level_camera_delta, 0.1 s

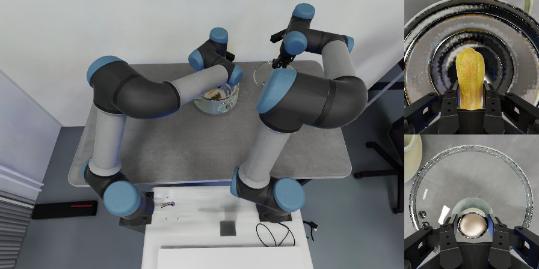R 375 779 785, 0 100 0, 85 0 53, 43. L 64 867 774, 0 100 0, 78 0 -62, 31. Camera 998, -1 88 48, 100 1 0

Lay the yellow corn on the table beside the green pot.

R500500500500500500460 L499475500500500500469
